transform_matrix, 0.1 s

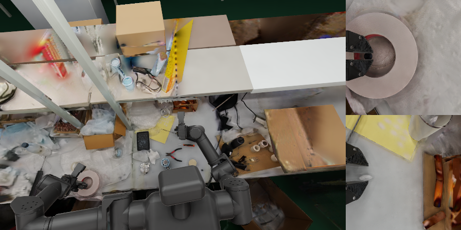R 505 -72 42, 43 0 -90, -4 -100 -1, 27. L 167 609 51, 3 -2 -100, -50 -86 0, 13. Camera 51 12 1289, 42 -2 -91, -9 -100 -2
right matrix: 0.904 -0.036 0.425 0.505 -0.038 -0.999 -0.004 -0.072 0.425 -0.013 -0.905 0.042; gripper: 0.027
left matrix: 0.864 -0.503 0.034 0.167 -0.503 -0.864 -0.020 0.609 0.040 0.000 -0.999 0.051; gripper: 0.013

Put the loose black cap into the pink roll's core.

right matrix: 0.904 -0.034 0.426 0.517 -0.031 -0.999 -0.013 -0.075 0.426 -0.002 -0.905 0.023
left matrix: 0.864 -0.502 0.033 0.167 -0.501 -0.865 -0.018 0.609 0.037 -0.001 -0.999 0.035; gripper: 0.006
